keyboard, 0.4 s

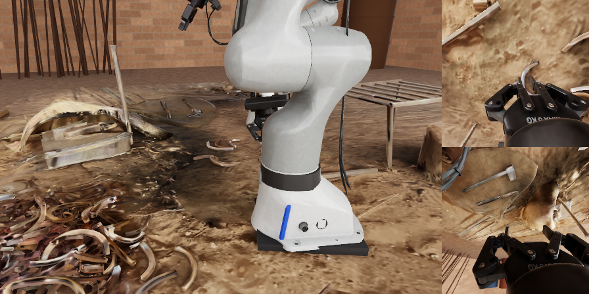R -168 -24 1381, -50 86 2, -4 0 -100, 88. L 161 352 937, 12 98 -13, -97 14 18, 26. Camera 383, 0 35 94, 100 0 0

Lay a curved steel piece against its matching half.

L> a57 r22 s7 q34 j3 x1
